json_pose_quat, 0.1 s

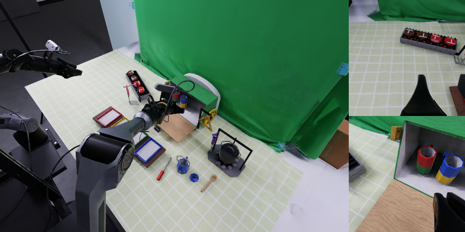R 510 -13 117, 71 39 -59, 49 -87 1, 8. L 275 353 221, 81 3 -58, 3 -100 0, 45. Camera 125 -444 698, 45 48 -75, 74 -68 0
{"right": {"position": [0.510, -0.013, 0.117], "rotation": [0.111, -0.861, -0.230, -0.440], "gripper": 0.008}, "left": {"position": [0.275, 0.353, 0.221], "rotation": [0.009, -0.888, -0.014, -0.459], "gripper": 0.045}}

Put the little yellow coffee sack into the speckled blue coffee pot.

{"right": {"position": [0.491, -0.039, 0.124], "rotation": [0.106, -0.856, -0.222, -0.455], "gripper": 0.000}, "left": {"rotation": [0.009, -0.889, -0.013, -0.458], "gripper": 0.044}}
